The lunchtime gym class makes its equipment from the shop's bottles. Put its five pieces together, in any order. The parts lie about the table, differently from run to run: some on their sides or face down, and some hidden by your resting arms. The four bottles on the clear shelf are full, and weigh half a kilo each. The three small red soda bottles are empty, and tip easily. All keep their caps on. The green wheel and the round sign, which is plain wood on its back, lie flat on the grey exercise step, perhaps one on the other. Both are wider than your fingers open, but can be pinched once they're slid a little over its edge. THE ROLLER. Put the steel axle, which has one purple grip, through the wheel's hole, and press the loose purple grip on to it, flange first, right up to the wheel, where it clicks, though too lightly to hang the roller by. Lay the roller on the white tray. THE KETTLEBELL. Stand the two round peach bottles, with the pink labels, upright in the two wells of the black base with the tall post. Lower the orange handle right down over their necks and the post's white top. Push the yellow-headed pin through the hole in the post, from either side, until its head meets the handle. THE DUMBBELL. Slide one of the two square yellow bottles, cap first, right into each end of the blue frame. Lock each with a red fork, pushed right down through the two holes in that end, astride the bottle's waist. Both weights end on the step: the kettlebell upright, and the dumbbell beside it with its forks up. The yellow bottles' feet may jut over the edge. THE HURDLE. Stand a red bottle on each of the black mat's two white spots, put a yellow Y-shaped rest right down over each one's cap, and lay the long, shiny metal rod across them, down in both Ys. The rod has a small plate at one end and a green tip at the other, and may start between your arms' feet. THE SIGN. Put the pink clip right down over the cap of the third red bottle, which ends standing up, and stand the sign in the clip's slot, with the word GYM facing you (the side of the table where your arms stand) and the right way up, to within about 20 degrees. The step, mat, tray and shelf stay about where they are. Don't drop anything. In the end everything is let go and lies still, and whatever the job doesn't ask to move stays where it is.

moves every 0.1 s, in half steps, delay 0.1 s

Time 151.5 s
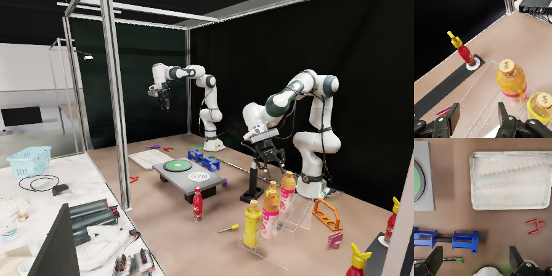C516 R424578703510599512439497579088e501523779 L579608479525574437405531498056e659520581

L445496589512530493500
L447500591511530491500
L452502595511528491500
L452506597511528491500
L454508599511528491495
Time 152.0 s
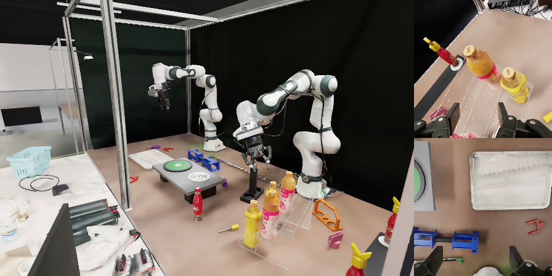C516 R424578703510599512439497579088e501523779 L565610494515576436410537522056e659521582

L456512599511530491495
L458514599513530491495
L462520600513528491500
L466526600513528489500
L466530602515528489500
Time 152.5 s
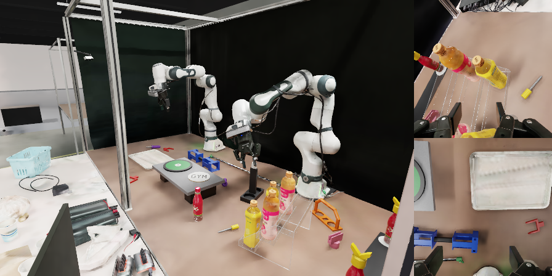C516 R424578703510599512439497579088e501523779 L556611508508577437418541540051e659521583

L481528577513520491500
L483532579513520491500
L483534583513520491500
L478538596515524489500
L487532579513518491500
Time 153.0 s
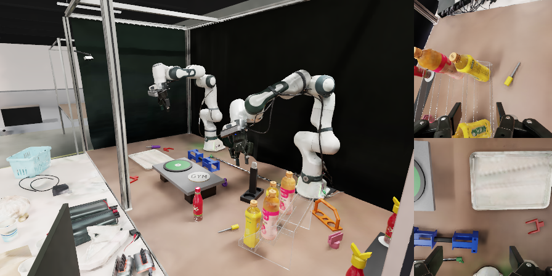C516 R424578703510599512439497579088e501523779 L549614521502580440428543555051e659521584

L489534583513518491500
L489536587513520491500
L488540599515524489500
L495534580513518491500
L497534582513520491495
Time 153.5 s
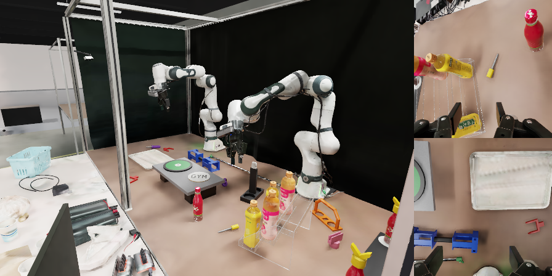C516 R424578703510599512439497579088e501523779 L544618535497583444440544567051e658521584

L497536586513522491495
L498540598515524489495
L503534580511516491500
L507536584513518489500
L507538588513520489500
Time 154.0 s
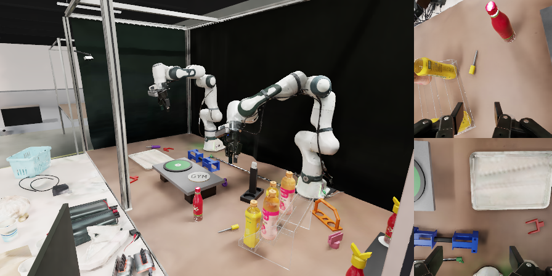C516 R424578703510599512439497579088e501523779 L541623548493585448453544577046e657521584

L506544600515524487500
L511536579513516491500
L513536583513518491500
L515538587513520489500
L516542597515524487500
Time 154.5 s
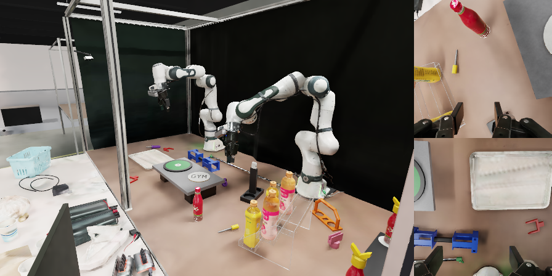C516 R424578703510599512439497579088e501523779 L539628562491588453468542585046e655521584

L517534579513516489500
L519536581513518489500
L521538585513520489500
L524542597515524489500
L525534579511516491500
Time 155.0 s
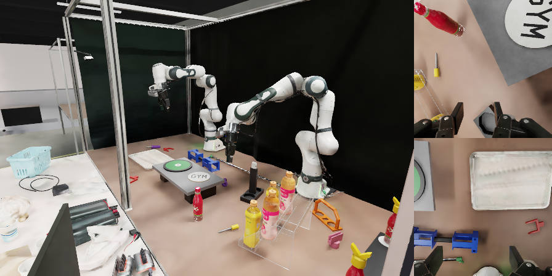C516 R424578703510599512439497579088e501523779 L539633575489591459483539591046e654521584

L527534581511516489500
L529534584513518489500
L532540596515524487500
L529532576513516489500
L533534578511518489500
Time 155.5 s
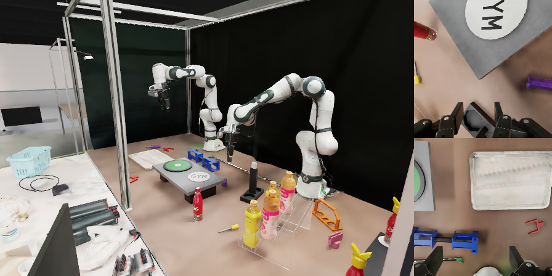C516 R424578703510599512439497579088e501523779 L541637590488593466499535594046e652522584

L535534582513520489500
L540538594513524487500
L537532574511516489500
L541532576511516489500
L543534580513518489500
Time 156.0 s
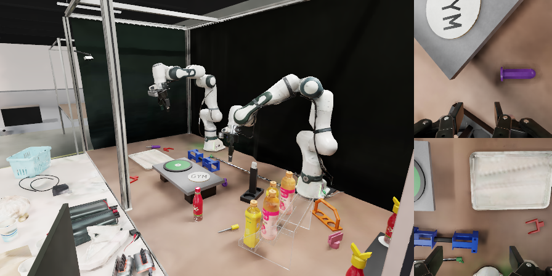C516 R424578703510599512439497579088e501523779 L544642603488595471514530594046e650522585

L548538589513524487500
L542532570511516489500
L547532573511518489500
L549532577511520489500
L555536587513524487500
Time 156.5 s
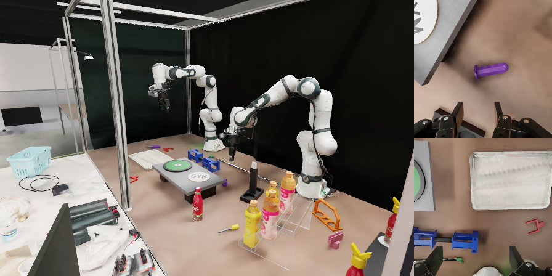C516 R424578703510599512439497579088e501523779 L548647616488597478529525592046e649523585

L548530567511516489500
L552530569511516489500
L554532571511518489500
L561534582511522487500
L554528565509516489500
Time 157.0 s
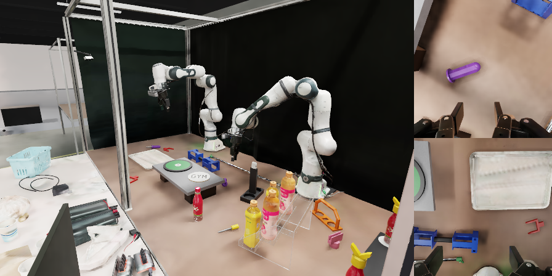C516 R424578703510599512439497579088e501523779 L553651628490598484544519588046e647523586

L558530567511518489500
L560532568511520489500
L569536576513524487500
L560528558509516489500
L562530560509516489500
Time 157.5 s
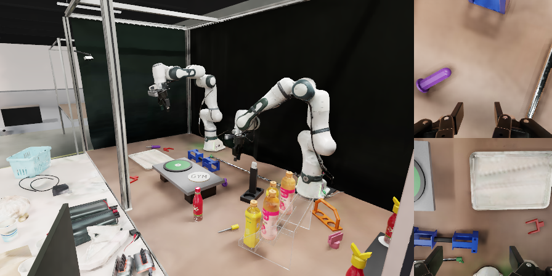C516 R424578703510599512439497579088e501523779 L561656641492599490558513581046e644524587

L566532562509518489500
L572534570511522489500
L563530554509516489500
L561530548509514489500
L555528541507512490500
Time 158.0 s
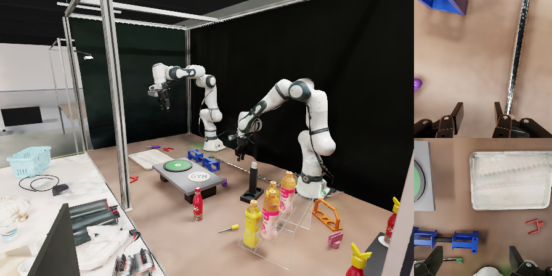C516 R424578703510599512439497579088e501523779 L569660652494600495568508572046e641525588

L552526539507512492500
L550524535507510492500
L544520527506508494500
L539520520504506494500
L535520514504504494500
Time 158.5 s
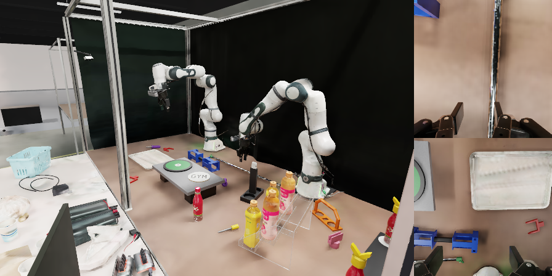C516 R424578703510599512439497579088e501523779 L574664658497600499574503567046e638526588

L533520512502504496500
L531520510502504496500
L531520510502504496500
L529520508502506498500
L524516505
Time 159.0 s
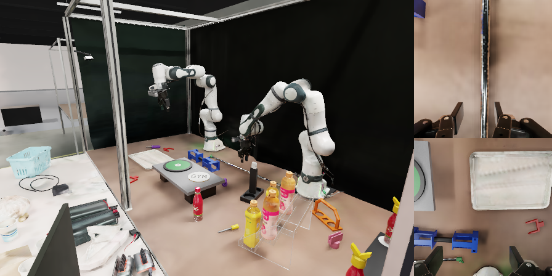C516 R424578703510599512439497579088e501523779 L577666661499600500576500565046e636527588

L520512501
L516508499
L514506497
L514506497
L512504497
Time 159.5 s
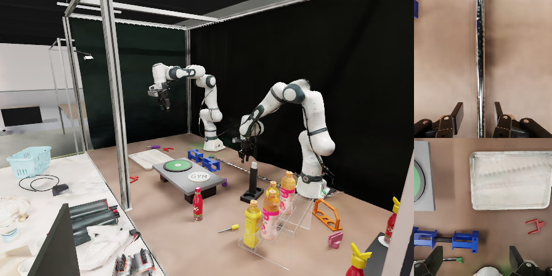C516 R424578703510599512439497579088e501523779 L579667661500600501577500564046e635527588

L512504497
L510504497
L510504497
L510504497
L510504497
L510504497
L510502497
L508500500
L504498500
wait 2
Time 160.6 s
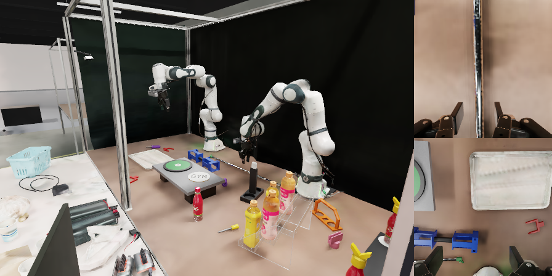C516 R424578703510599512439497579088e501523779 L580668661500600501578499563046e635527588

hold
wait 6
L498520496
L496540494
L496562494
L498574500502500496500
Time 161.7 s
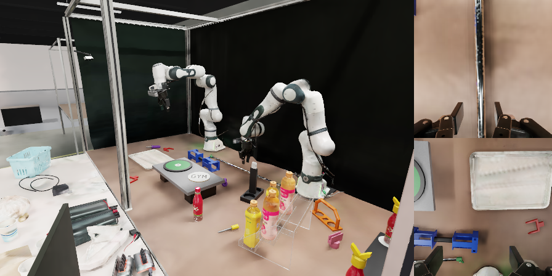C516 R424578703510599512439497579088e501523779 L579669660498600500578502563046e634528588

L502568508502500494500
L503564512502500494500
L499554514
L495542514
L493538514
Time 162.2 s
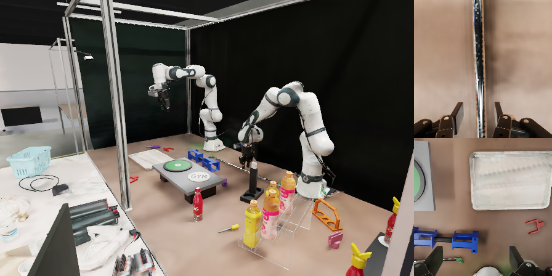C516 R424578703510599512439497579088e501523779 L580679659499600500578501562046e626532588

L491534513
L491534513
L491532513
L493532512
L493534512
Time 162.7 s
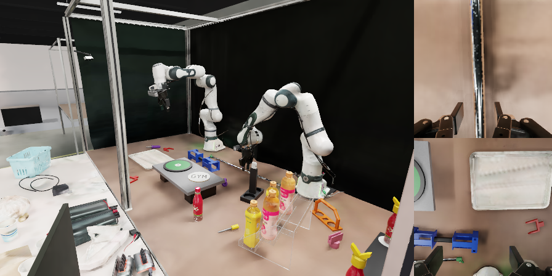C516 R424578703510599512439497579088e501523779 L580683659499600500578501562046e623534589

L493530510
L493524510
L491520511
L491516511
L491516511
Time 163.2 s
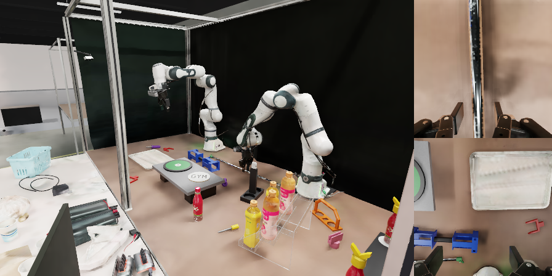C516 R424578703510599512439497579088e501523779 L580685659499600500578500562046e621535590

L493516510
L493516508
L493516508
L493516508
L493516508
L493516508
L493516508
L496512506
L498508504
hold
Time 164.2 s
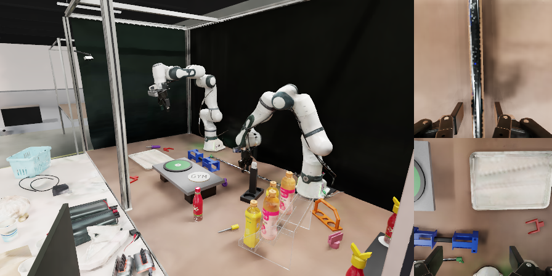C516 R424578703510599512439497579088e501523779 L580687660500600500578500563046e620536590

hold
hold
hold
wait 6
L500498498500500500460
L500498498500500500460
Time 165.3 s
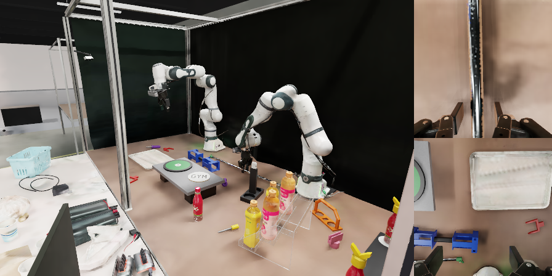C516 R424578703510599512439497579088e501523779 L579687661500600501578500563046e619537590

L500490498500500500460
L500484498500500500469
L500472498500500500482
L500458498500500500482
L500434498500500500482
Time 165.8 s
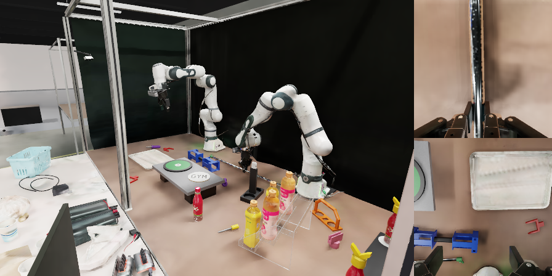C516 R424578703510599512439497579088e501523779 L579687661500600501578500563018e619536590

L498412496
L497392488
L495382482
L497406478496504504490
L502436474494504504490
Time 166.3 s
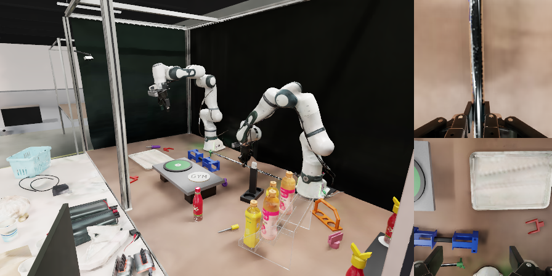C516 R424578703510599512439497579088e501523779 L579676664502600503577497564018e625533588

L508462473496504502490
L515478475
L513482479
L509482479
L507480484
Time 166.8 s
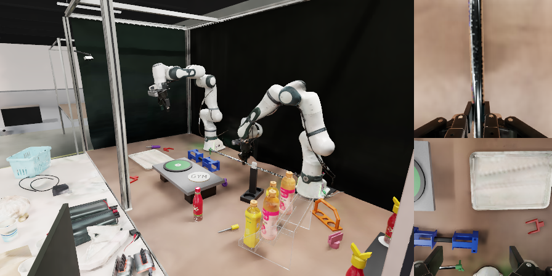C516 R424578703510599512439497579088e501523779 L578672662500600501577499564018e630530588

L507478486
L507478486
L507478486
L507478486
L507478486
L505480484
L501482484
L499486488
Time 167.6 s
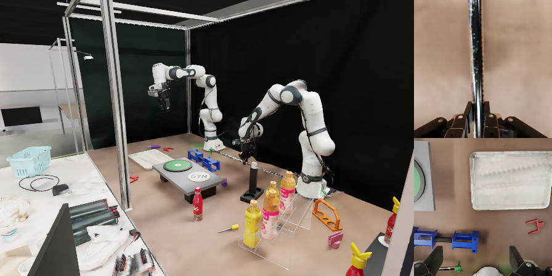C516 R424578703510599512439497579088e501523779 L579671661501600502578498563018e631529587

L500490494
L498492498
L498494500
L498494500
L498494500
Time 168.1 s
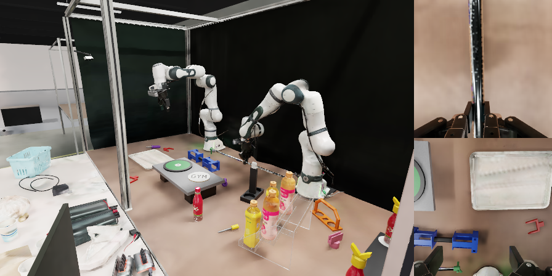C516 R424578703510599512439497579088e501523779 L580670660500600501578499563018e633528587

L498494500
L498494500
L498494500
L496494500
L498496500
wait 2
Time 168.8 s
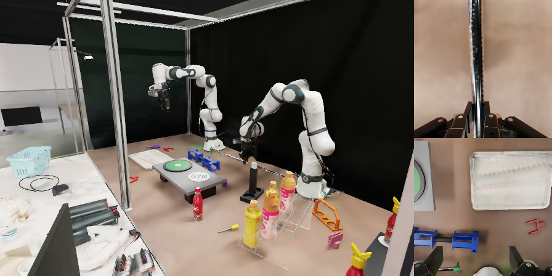C516 R424578703510599512439497579088e501523779 L579669660500600501578499563018e634528588

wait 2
L492478494
L485458489
L477438483
L471424480
L471418480496500506490
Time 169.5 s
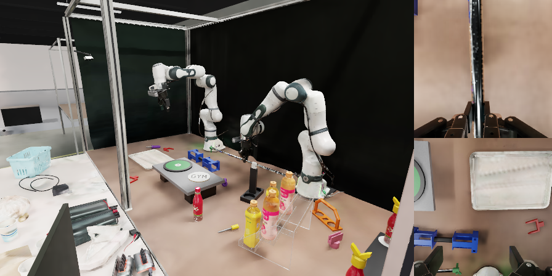C516 R424578703510599512439497579088e501523779 L579665659502600502578497563018e639526588

L471416482496500506490
L473414484496500504490
L471414486
L469390480
L466368476
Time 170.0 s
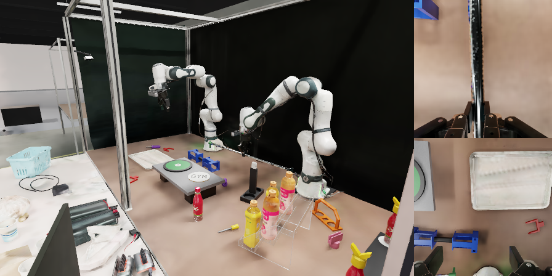C516 R424578703510599512439497579088e501523779 L576651655502600501578498563018e655522591

L468346468
L470334464500500506490
L482330461500500506490
L491330458
L498344440
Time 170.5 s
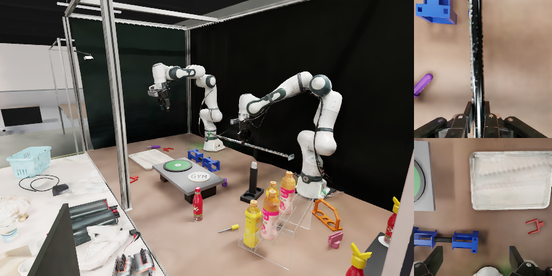C516 R424578703510599512439497579088e501523779 L574626649501600500578499562018e673522595

L499356422
L494388408
L492416402
L490438402
L490462428
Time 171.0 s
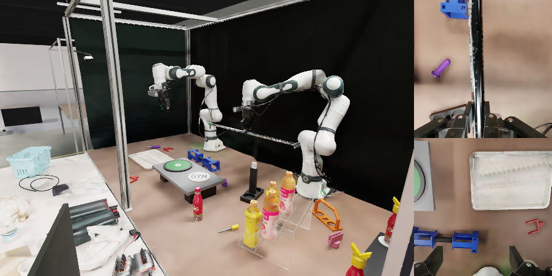C516 R424578703510599512439497579088e501523779 L575604636500600499579501561018e688525595

L489476425
L489482415
L490484398
L489484411
L488488403
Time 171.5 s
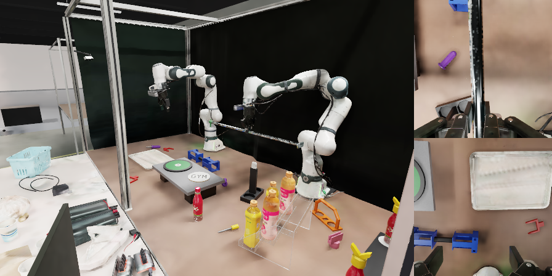C516 R424578703510599512439497579088e501523779 L575600624500600501579499561018e692526594

L488490397
L489494380496496500490
L488496395494496500490
L487496389492496500490
L489496382492496500490
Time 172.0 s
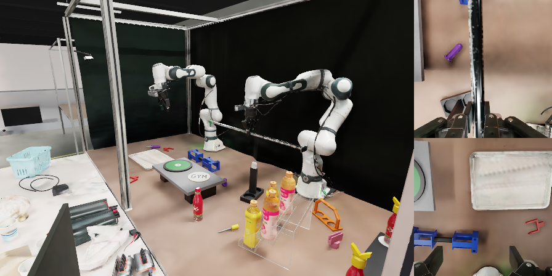C516 R424578703510599512439497579088e501523779 L575599611500600504579497561018e694527593

L488496372492496500490
L489496390492496500490
L491498386492496500490
L493500382490498499490
L492500372490498499490
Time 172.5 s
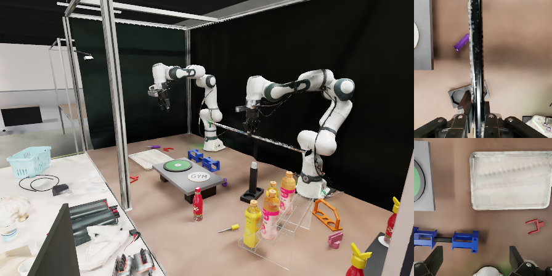C516 R424578703510599512439497579088e501523779 L574598597499600504579498562018e695527593

L491500390492496498490
L491500388492496498490
L493500382492496498490
L492502372490498499490
L491504390492498498490
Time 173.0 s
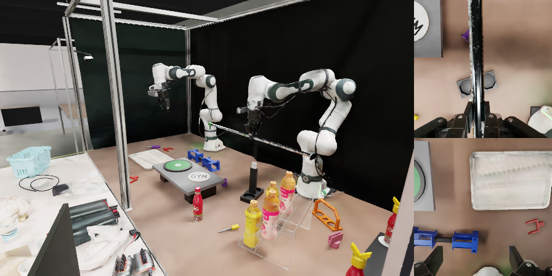C516 R424578703510599512439497579088e501523779 L574598582499600504579498562018e695527592

L491504386492496498490
L489506382492496496490
L486508371492496496490
L485508389492498496490
L481510385492494496490
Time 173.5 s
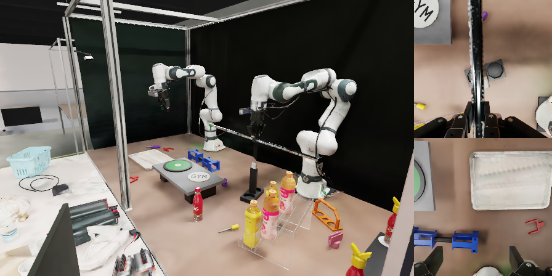C516 R424578703510599512439497579088e501523779 L575597568498600504579499562018e694526592

L477512379492490494490
L474514367492488494490
L473514383492490494490
L471514378494488494490
L470510374492486493490
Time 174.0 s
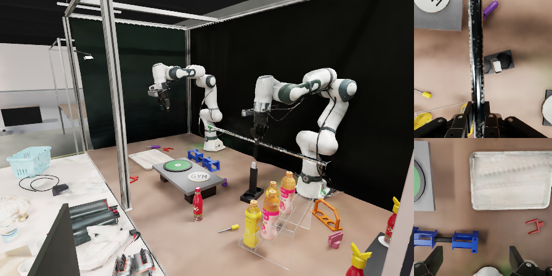C516 R424578703510599512439497579088e501523779 L576597554497600504576500565018e692525591

L470510362492484493490
L471510380492488493490
L472510373494486492490
L476512369493484490490
L479512357491482491490
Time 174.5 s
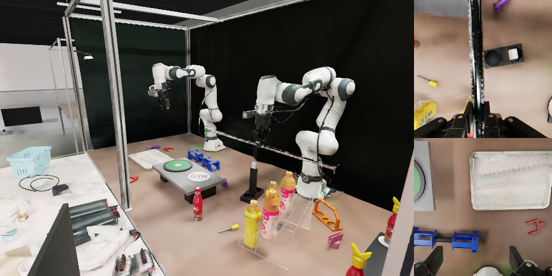C516 R424578703510599512439497579088e501523779 L576597541496600504571500571018e687524589

L478512373491484491490
L484514371491484491490
L492516368491480491490
L499516356491478491490
L498516374491480491490
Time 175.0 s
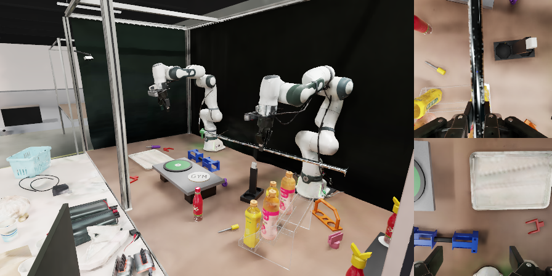C516 R424578703510599512439497579088e501523779 L576596526496600504564500577018e682522586

L506516373493478490490
L512518371493476490490
L520518361491472489490
L517520377491476489490
L525520378491472489490
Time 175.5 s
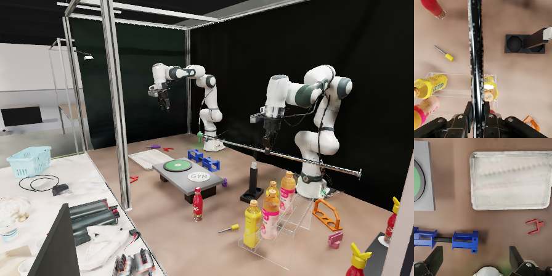C516 R424578703510599512439497579088e501523779 L580596512495600504554499584018e679521583

L531520378491468489490
L542520371491464487490
L533520386491468487490
L541520387493466486490
L549522389493462486490
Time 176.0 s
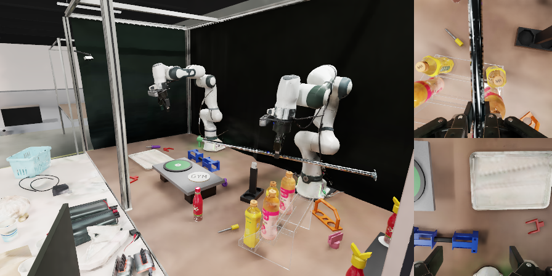C516 R424578703510599512439497579088e501523779 L587596500494600504542499591018e677521582

L561522382493458484490
L550522397493466484490
L556520398493464484490
L562520400493462484490
L572520395493458484490
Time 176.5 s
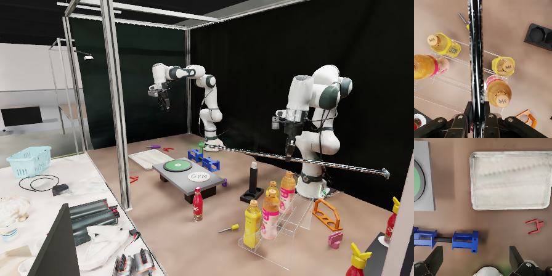C516 R424578703510599512439497579088e501523779 L596596491493600503526498597018e677521581

L582520393495456484490
L588520390495454484490
L590520392495454484490
L592520394495454482490
L592520394495454482490
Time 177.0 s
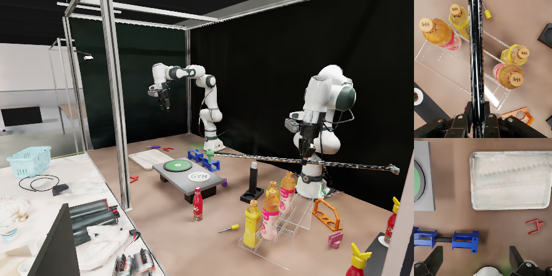C516 R424578703510599512439497579088e501523779 L610596481492600503504498600018e678521581

L592522392495454482490
L571522408497466482490
L572522405497466482490
L576522401497464480490
L590522394497460480490
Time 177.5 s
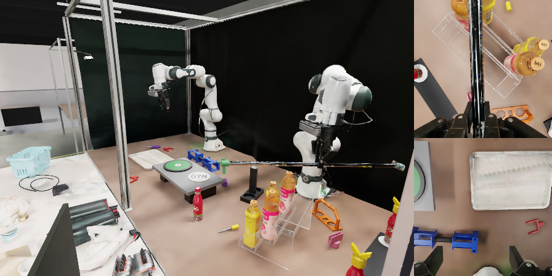C516 R424578703510599512439497579088e501523779 L622595473491600502485497599018e678521581

L576522405497468480490
L582522405497468480490
L586522403497468480490
L596522398499464480490
L582522407499470480490
